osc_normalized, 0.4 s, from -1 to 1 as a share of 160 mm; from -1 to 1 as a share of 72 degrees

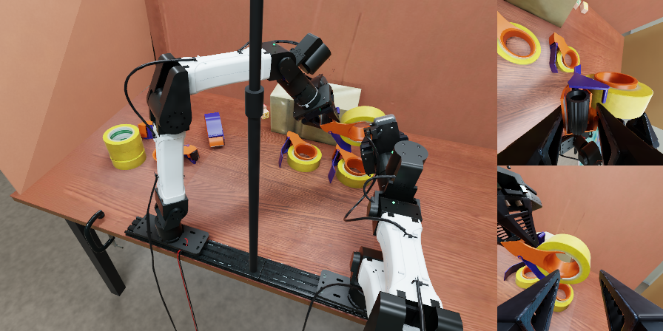R 280 -209 285, 98 21 2, 18 -90 40, 53. L 323 -78 272, 32 -58 -75, 2 -79 62, 41. Camera -396 -123 733, 70 26 -67, 35 -94 0

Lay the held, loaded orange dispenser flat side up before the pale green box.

[0.018, 0.010, 0.025, 0.001, -0.014, 0.007, -0.06, -0.025, 0.007, -0.006, 0.005, 0.010, 0.001, 1.00]
